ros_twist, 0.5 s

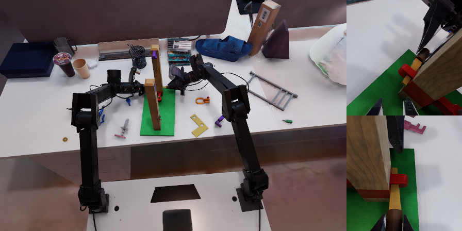R 531 -13 51, 11 84 -53, 99 -10 4, 14. L 534 93 48, 24 -91 -34, -76 -39 51, 19. Camera -145 8 863, 52 -3 -85, -8 -100 -2

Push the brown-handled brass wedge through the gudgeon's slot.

right_twist: {linear: {x: -0.002, y: 0.010, z: 0.002}, angular: {x: 0.01, y: 0.01, z: 0.01}}
right_gripper: {position: 0.000}
left_twist: {linear: {x: 0.000, y: 0.000, z: 0.000}, angular: {x: 0.00, y: 0.00, z: 0.00}}
left_gripper: {position: 0.018}
